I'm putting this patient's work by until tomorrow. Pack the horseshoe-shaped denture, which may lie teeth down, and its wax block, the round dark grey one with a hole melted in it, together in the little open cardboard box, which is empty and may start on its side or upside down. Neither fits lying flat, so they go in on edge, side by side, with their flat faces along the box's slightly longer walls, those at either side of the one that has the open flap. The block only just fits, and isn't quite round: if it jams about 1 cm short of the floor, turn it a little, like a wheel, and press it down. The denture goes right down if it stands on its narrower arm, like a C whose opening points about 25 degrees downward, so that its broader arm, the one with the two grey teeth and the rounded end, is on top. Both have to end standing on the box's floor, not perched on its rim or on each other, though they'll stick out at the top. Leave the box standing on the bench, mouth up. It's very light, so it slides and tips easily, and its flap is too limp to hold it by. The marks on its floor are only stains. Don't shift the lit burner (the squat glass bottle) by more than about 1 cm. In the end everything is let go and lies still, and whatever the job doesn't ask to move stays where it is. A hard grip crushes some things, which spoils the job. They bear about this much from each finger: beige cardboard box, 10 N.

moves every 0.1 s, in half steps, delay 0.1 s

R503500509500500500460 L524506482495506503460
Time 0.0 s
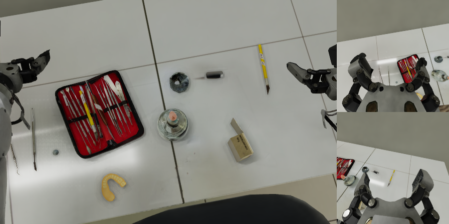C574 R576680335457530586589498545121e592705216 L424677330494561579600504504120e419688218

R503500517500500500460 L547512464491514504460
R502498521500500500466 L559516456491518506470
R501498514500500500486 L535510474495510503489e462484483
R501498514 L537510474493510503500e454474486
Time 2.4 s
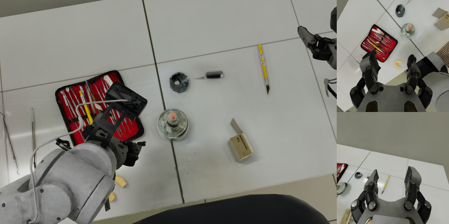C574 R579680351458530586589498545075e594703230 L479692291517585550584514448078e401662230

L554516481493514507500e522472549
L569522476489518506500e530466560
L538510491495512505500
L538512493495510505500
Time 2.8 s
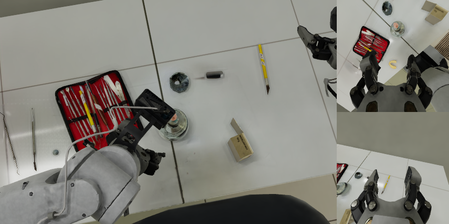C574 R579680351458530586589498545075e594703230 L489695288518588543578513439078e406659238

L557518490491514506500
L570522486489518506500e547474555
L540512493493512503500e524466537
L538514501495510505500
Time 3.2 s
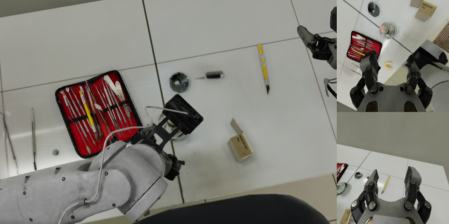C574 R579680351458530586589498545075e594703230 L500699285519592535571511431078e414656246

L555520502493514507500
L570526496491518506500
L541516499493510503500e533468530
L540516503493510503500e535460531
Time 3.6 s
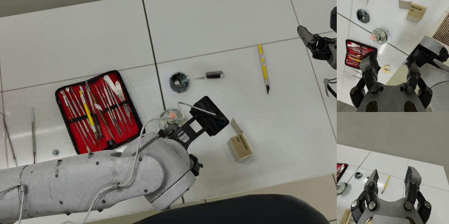C574 R579680351458530586589498545075e594703230 L512703284520594527564508424078e423654253

L550520515495514507500
L566526508491516506500
L540516505493508505500e545474522
L539516509495508505500e545466522
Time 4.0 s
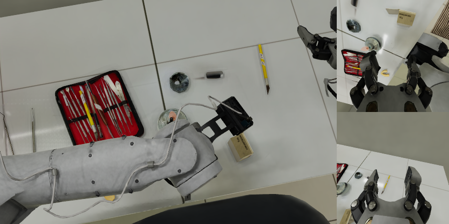C574 R579680351458530586589498545075e594703230 L522708285519596520557506418078e433650258

L551520519495514507500
L560524515493516505500
L539516511495508503500
L531516506495506503500e541472511
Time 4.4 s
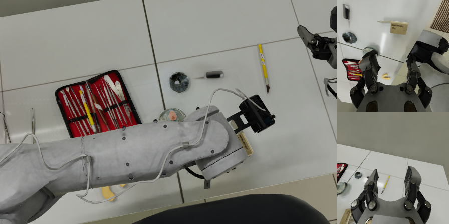C574 R579680351458530586589498545075e594703230 L531711289517597515549505413078e444646261

L531516506493508503500e543468510
L526510515497506504500
L522508512497504504500
L521508506
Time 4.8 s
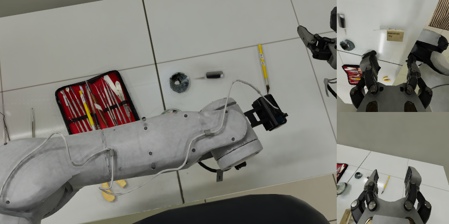C574 R579680351458530586589498545075e594703230 L537714290516598510545502411078e451643263

L518508503498504502500e524480502
L514508502e522476504
L508504510502504502500
L511504504
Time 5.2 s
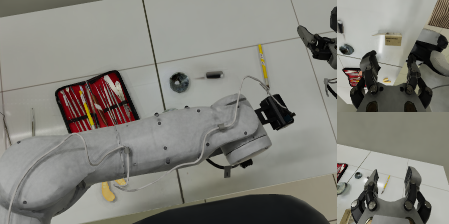C574 R579680351458530586589498545075e594703230 L540715290515598509543502410078e456641263

L514504502498502502500
L510504502
L504502501
Le504488501
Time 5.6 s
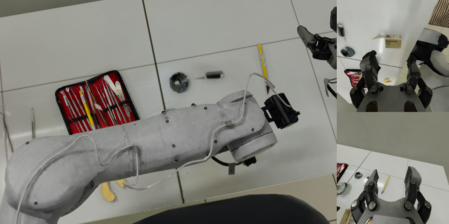C574 R579680351458530586589498545075e594703230 L542716291514599508542501409078e458641263

Le504488501
hold
hold
hold
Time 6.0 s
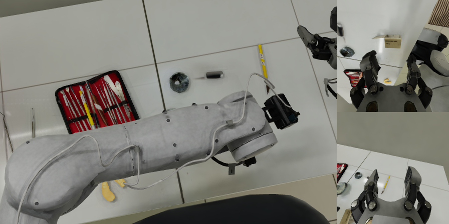C574 R579680351458530586589498545075e594703230 L542716291514599508542501409078e459640263

L506524503500502500500
L507546505
L506550503500502500500
L504542501
L504534499
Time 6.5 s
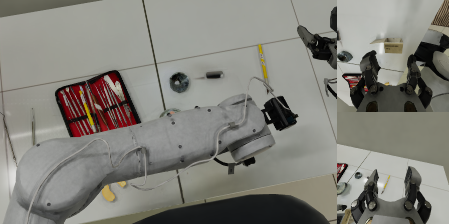C574 R579680351458530586589498545075e594703230 L543724292515599508541501409078e461643262

L504528499
L502516498
L502514500
L502514500
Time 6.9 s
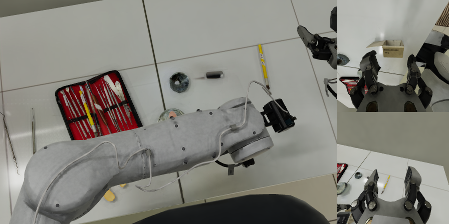C574 R579680351458530586589498545075e594703230 L544728292515599508541501409078e463646262

L502516498
L502518498
L502516498
L500510498500502502495
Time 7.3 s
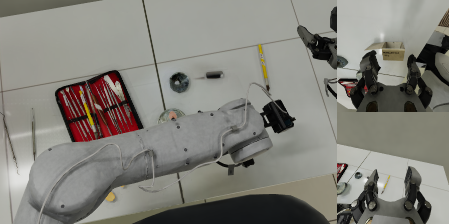C574 R579680351458530586589498545075e594703230 L544731292515599508541501409078e463647261

L500504498500502500495
L500502500500500500495e498514498
L500504500498500500495e499514496
L501504496496498499495
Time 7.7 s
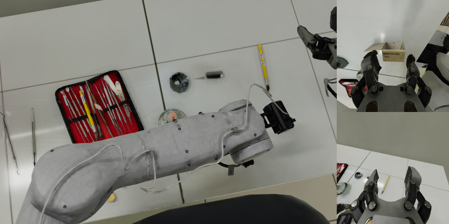C574 R579680351458530586589498545075e594703230 L545731292515599508540501408071e464648261

L498502500500498500495
L500502498500500500495
L500502498500500500495
L500502500500500500495
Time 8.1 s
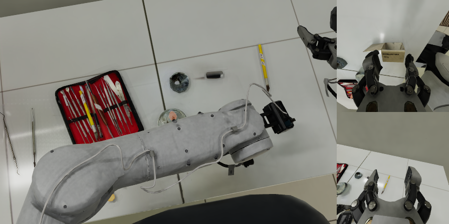C574 R579680351458530586589498545075e594703230 L545731292515599508540501409065e464649261

L500502498500500500495
L500502498500500500495
L500502498500500500495
L500502498500500500495
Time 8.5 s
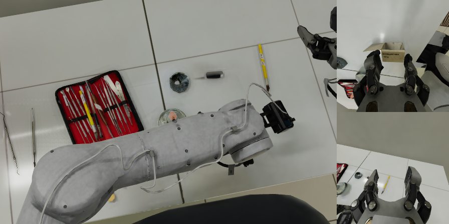C574 R579680351458530586589498545075e594703230 L545732293514599508541501409059e464649261

L500502498500500500495
L500502498498500500495
L498482498498500500495
L498460498500500500508
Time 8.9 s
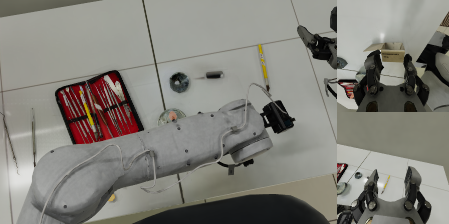C574 R579680351458530586589498545075e594703230 L545731292514599507540501409058e461648261

L481450491506500487500
L463454479512500476500
L447472468514500470500
L449484458514500466500
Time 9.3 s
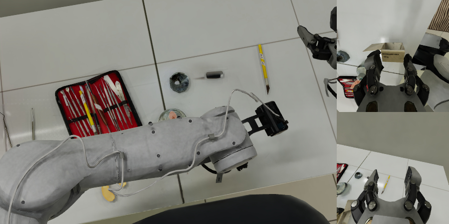C574 R579680351458530586589498545075e594703230 L539722289529595515541502409058e445647260

L443494453514500468500
L442496451514500468500
L441498453512500468500e378538431
L441502457512500468500e385538418
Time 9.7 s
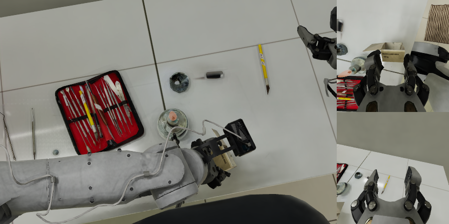C574 R579680351458530586589498545075e594703230 L527721281551582526542503409058e420651251

L440506463512498466500
L435510468512498468500
L429518475512498470500
L430520483512496468500
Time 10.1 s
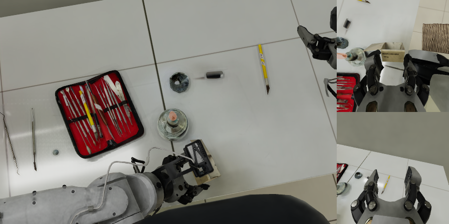C574 R579680351458530586589498545075e594703230 L516721275570563534542503409058e401656234

L431526490509496471500
L438530495508496477500
L447526501507498483500
L467518500501498492500
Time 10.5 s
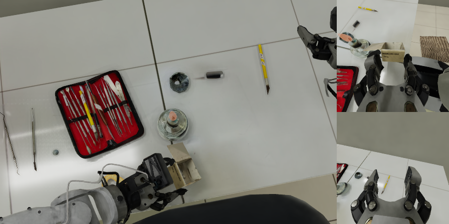C574 R579680351458530586589498545075e594703230 L504725273580545539543501410058e393657221

L473514503503498492500e494508477
L477508504506500489500
L471516505503498492500
L477510504503498494500
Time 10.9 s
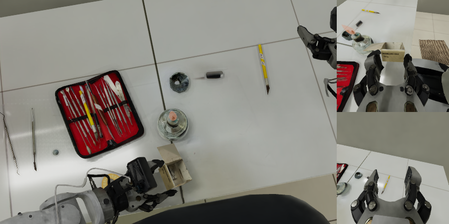C574 R579680351458530586589498545075e594703230 L500727274583538541544501410058e391658217

L481508503501498494500
L482508501501498494500
L481510503503498494500
L482510501503500494500
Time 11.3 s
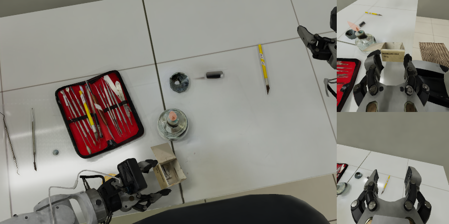C574 R579680351458530586589498545075e594703230 L497728274584533542545500410058e391658215

L486508501
L491506503
L496502501
hold
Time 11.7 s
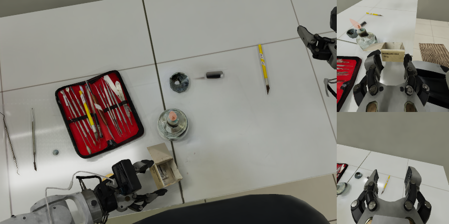C574 R579680351458530586589498545075e594703230 L495729274585532542544500410058e391659215

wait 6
L500510502
L500516502
L502518498
L502510498
L502510500
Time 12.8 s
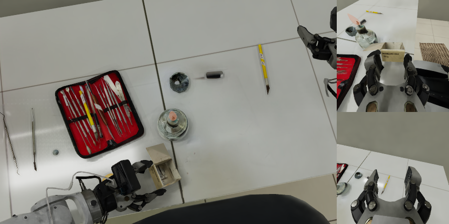C574 R579680351458530586589498545075e594703230 L495732274585532542544500410058e392660215

L502512500
L502514498
L502514498
L502508500
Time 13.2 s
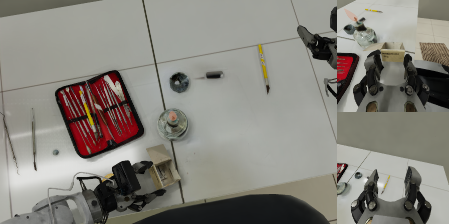C574 R579680351458530586589498545075e594703230 L495734274585532542544500410058e393661216

hold
hold
hold
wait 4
L500500500500498500540
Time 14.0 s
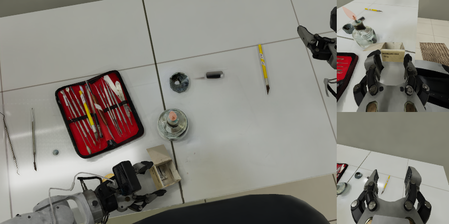C574 R579680351458530586589498545075e594703230 L495734274585532542544500410058e393661216

L500500500500498500540
L502500498500500500531
L500500498500500500512
hold
